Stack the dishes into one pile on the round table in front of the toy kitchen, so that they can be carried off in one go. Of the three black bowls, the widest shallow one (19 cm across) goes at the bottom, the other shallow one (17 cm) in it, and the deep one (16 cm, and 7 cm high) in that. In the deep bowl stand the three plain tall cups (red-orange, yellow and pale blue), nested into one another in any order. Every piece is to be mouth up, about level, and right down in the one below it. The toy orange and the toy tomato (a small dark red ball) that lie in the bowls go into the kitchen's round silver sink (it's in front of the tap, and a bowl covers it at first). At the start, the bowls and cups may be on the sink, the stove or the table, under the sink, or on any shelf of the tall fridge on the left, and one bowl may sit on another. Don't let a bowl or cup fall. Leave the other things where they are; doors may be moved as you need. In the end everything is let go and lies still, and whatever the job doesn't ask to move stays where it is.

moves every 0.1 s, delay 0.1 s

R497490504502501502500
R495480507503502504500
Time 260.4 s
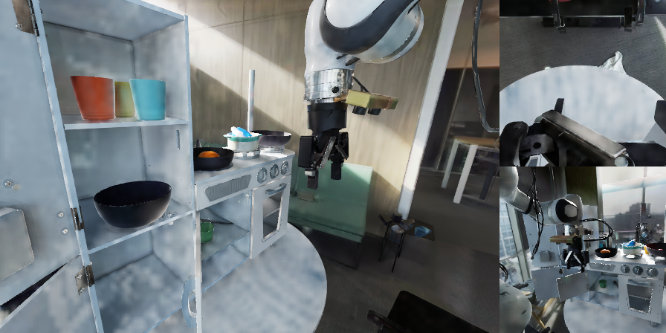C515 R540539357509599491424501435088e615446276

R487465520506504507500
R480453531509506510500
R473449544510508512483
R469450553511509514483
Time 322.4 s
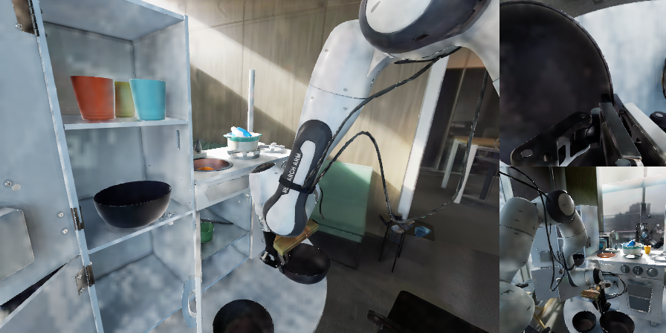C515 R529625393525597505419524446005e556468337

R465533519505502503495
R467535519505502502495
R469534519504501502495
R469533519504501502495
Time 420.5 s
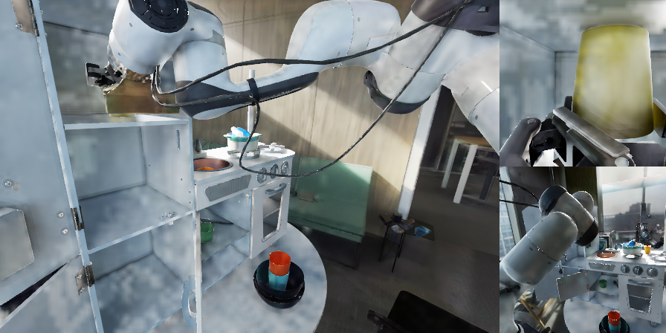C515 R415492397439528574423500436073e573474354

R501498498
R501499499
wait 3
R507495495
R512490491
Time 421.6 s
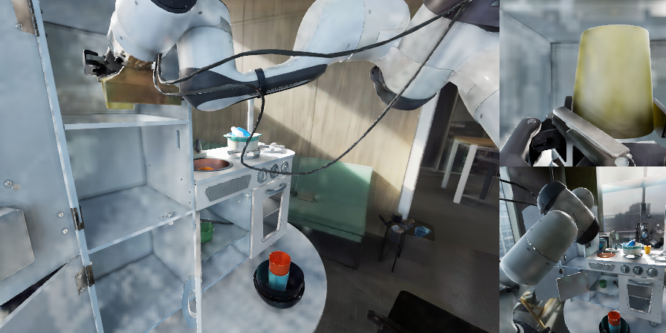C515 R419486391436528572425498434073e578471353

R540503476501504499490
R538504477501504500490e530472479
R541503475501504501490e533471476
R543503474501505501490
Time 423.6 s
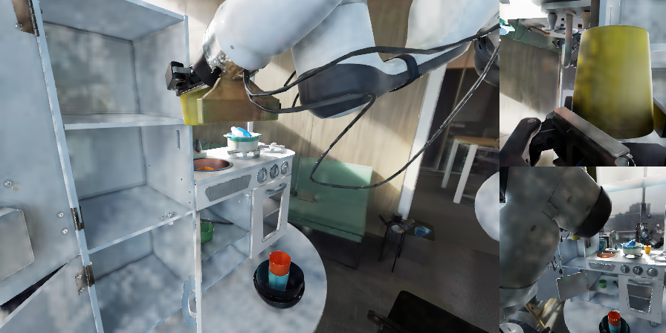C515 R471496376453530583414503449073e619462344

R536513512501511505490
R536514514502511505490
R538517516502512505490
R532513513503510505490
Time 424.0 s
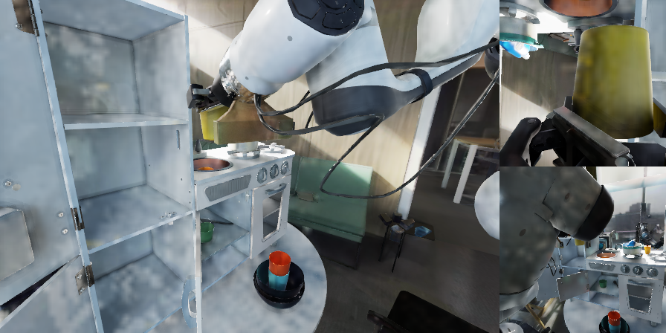C515 R481504380461531587409504458073e623463343

R531515514503510506490
R530517516503511506490
R532521518503512505490
R526516516504510505490
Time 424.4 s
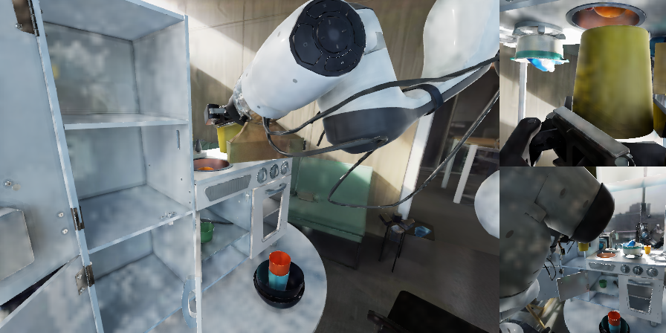C515 R490512385470531590406503467073e625463342

R525517516505510505490
R525519517505511505490
R527523518505512505490
R522518516505510505490
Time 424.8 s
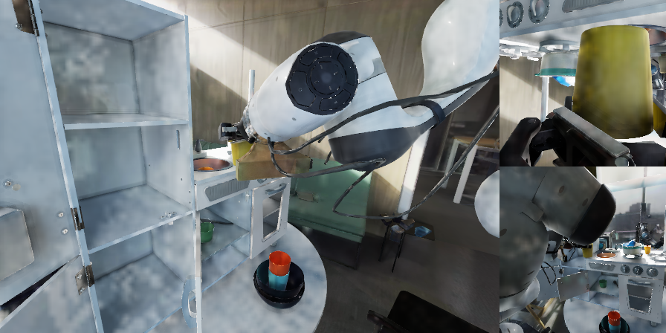C515 R498521389479532592403503477073e625463342

R521518516506510504490
R522520517506510504490
R523524518507511504490
R518519514507509504490
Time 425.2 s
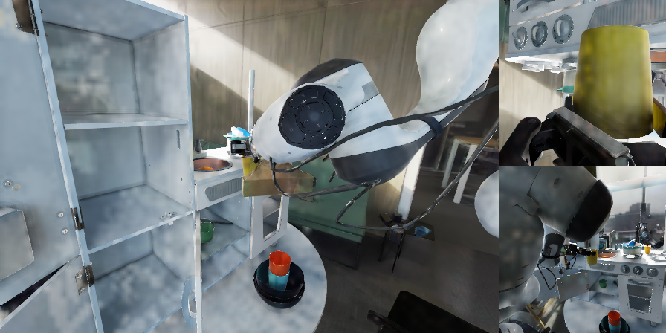C515 R506531394488532594401503486073e622461341

R516520514507509504490
R515521514507510504490
R516525515507511504490
R512519513507509504490
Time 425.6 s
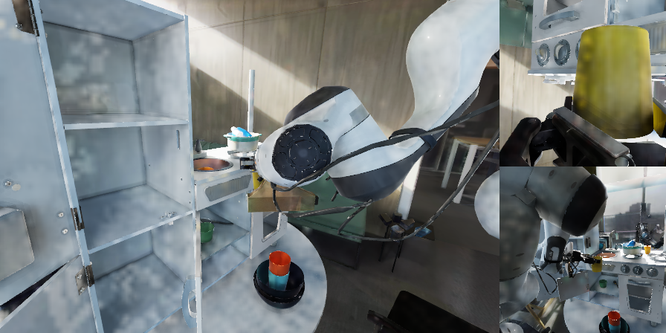C515 R513541398498532595400503496073e617459341

R510519514507508503490
R510520515507508503490
R512524517507509503490
R509518514507508503490
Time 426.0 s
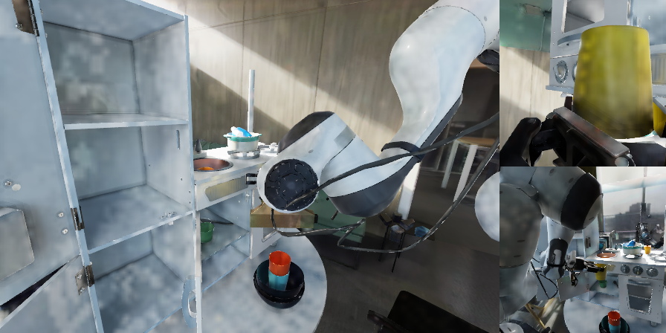C515 R519552402506531595400503505073e609458342

R508519513507505503490
R508521513506502504490
R509527513506500503490
R507523511505499503490
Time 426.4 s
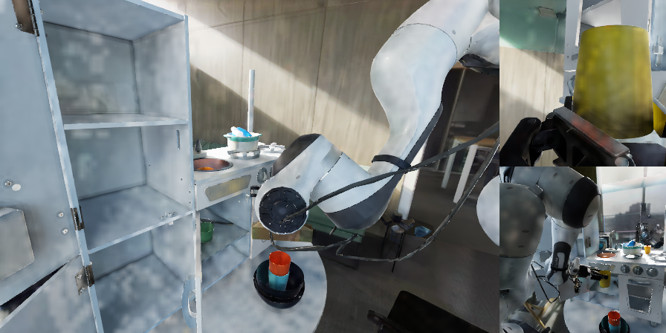C515 R524561406511529595401503511073e602459344

R505526510505499503490
R503529508504498504490
R503535508504498504490
R501532505502498504490
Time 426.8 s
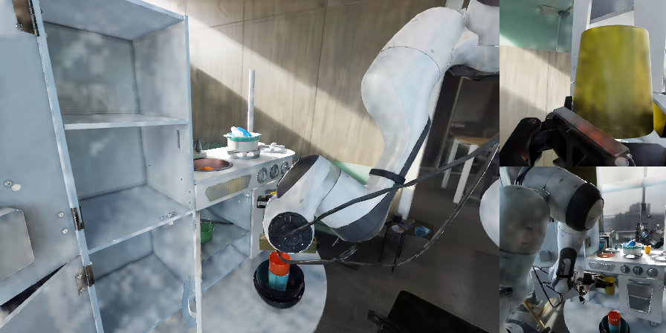C515 R528570411511526596401503511073e598462348

R500537504501499504490
R499541503501499504490
R499546503501498504490
R497541500501498504490e498541534
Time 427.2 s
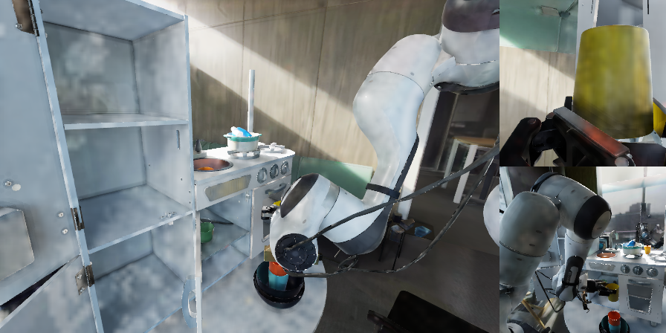C515 R532581414511526596401503511073e596469355

R495540498501499504490e499544534
R493538497500499504490
R492537496500499504490
R491533495500499504490
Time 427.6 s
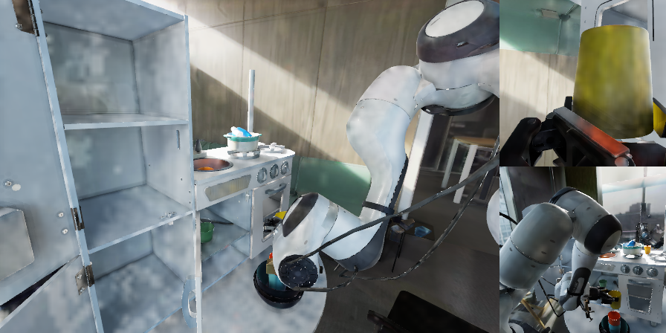C515 R533591415511526596401503511073e596478362

R491528495501498504490e498534520
R490519494501498504490e500527515
R490516493501498504490
R491514493500499504490
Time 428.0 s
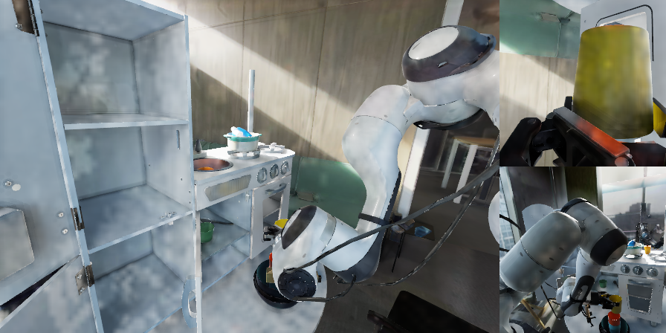C515 R534598416511526596401503511073e596484366

R491513493501498503490
R491513493501498503490
R491513493501498503490
R490514492501498503490
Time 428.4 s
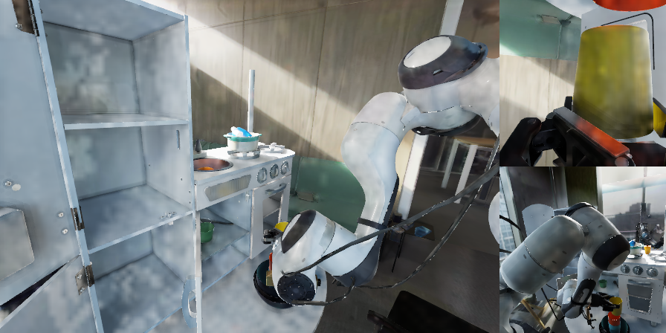C515 R534601416511526596401503511073e596487368

R490511492501498503490
R490509492501498504490
R490506492501498504490e499513506
R490504491501498504490
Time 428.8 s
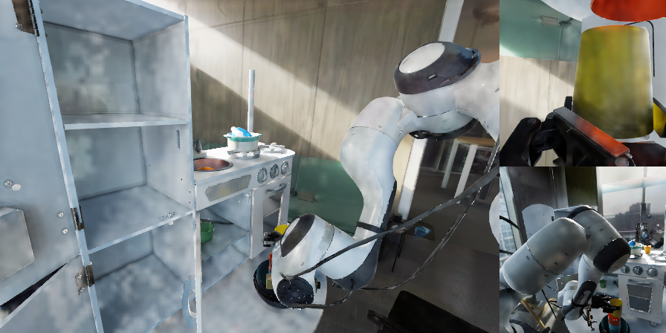C515 R534603416512526596401503511073e595489369

R490503491501498504490
R491503491501498503490
R493503492501499503490
R495502493
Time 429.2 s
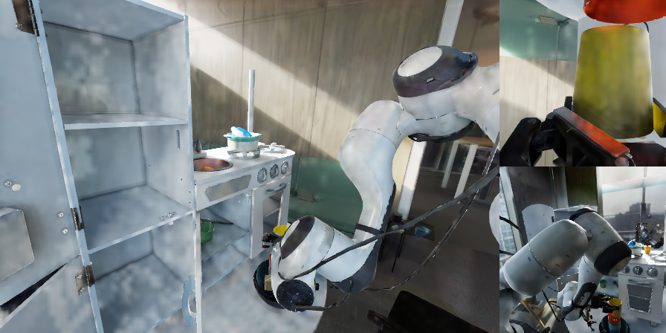C515 R532603415510526596401501510073e595491369

R497500495
R498499498
R500497499
R500497500
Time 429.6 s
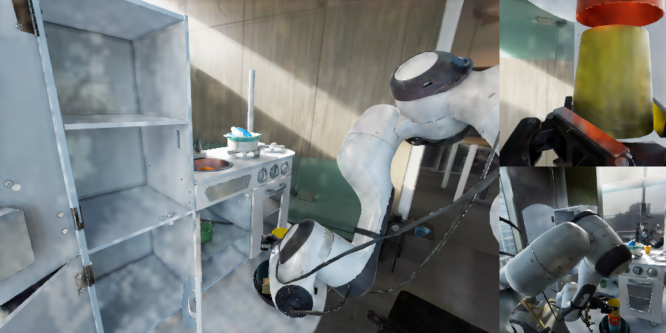C515 R531604414510525596400500510073e595493370

R500497500
R500501500
R500504500
R499507500
R499510499
R499513500
R499514500
R499515502
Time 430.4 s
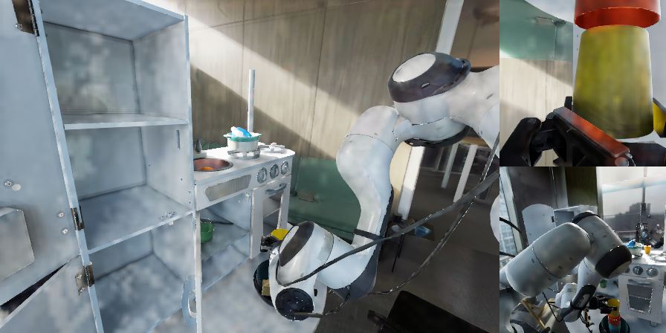C515 R531605413509525596400500509073e594494370

R499515503
R499515504
R500516504
R500516503
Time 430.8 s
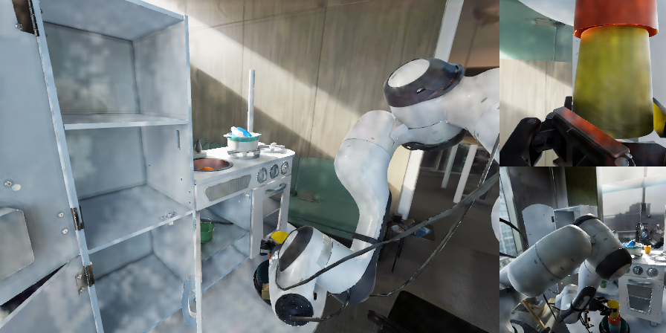C515 R531608413509525596400500509073e593496371

R500516503
R499514503
R499514503
R499515503
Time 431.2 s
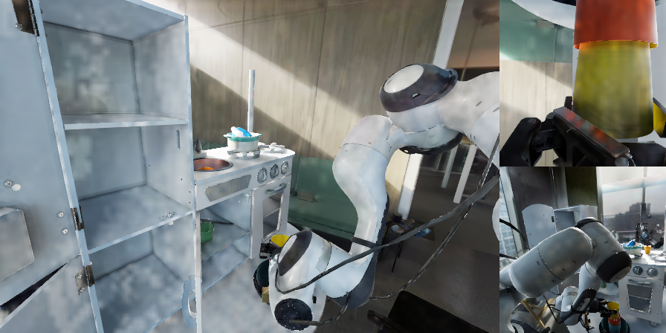C515 R531611413509525596400500509073e592498372

R500516503
R500516503
R500516503e488511502
R500516503e488511502
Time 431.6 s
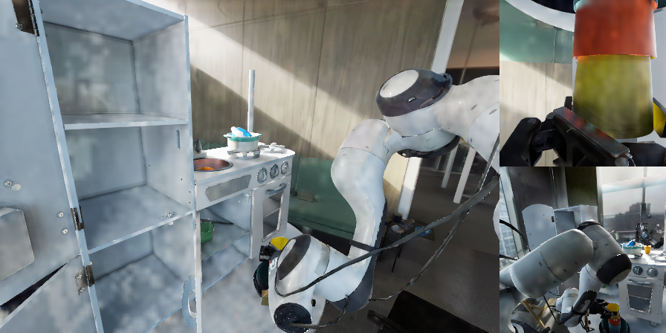C515 R531613413509525596400499509073e591500372

R499514503
R499514503
R500515503
R501517503
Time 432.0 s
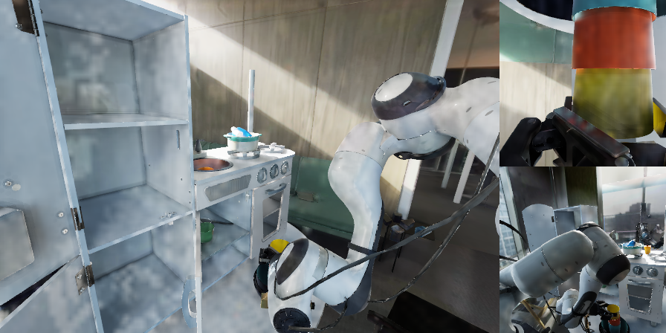C515 R531616413509525596400499509073e589502373

R501518502
R500518502
R500516502
R500513502
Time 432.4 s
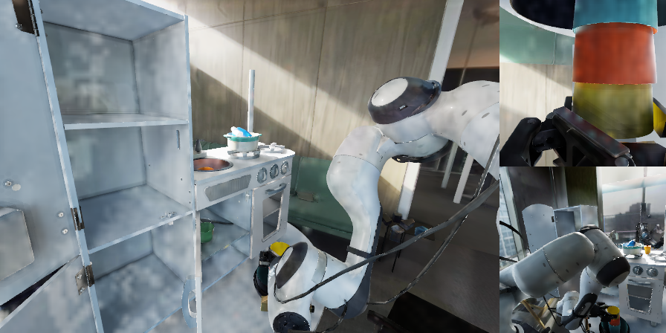C515 R531618413509525596400499510073e588504373

R500511501
R500510501
R500510501
R500509501
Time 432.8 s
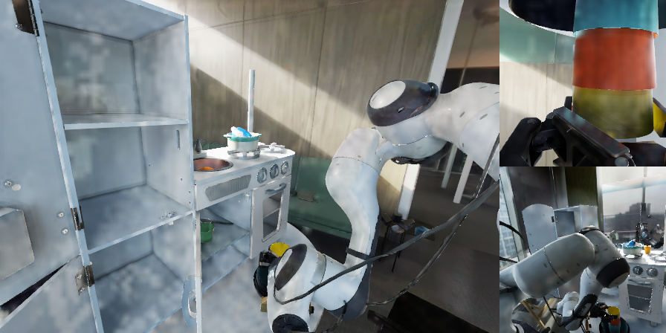C515 R531619414509524597400500510073e588505373

R500509500
R500508500
R500508500
R500504500499500500515
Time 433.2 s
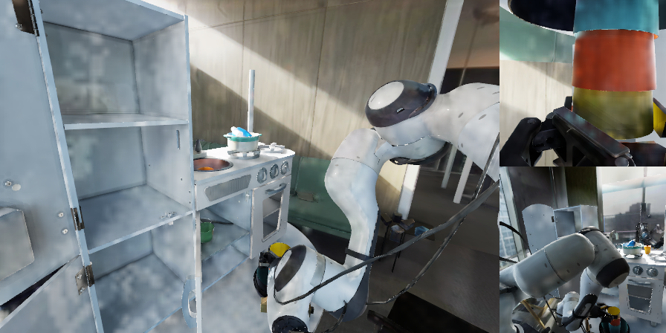C515 R531619414509524597400500510073e587505373

R500500500499500500515
R500500499499500500515
R501500500499500500508
R501499500
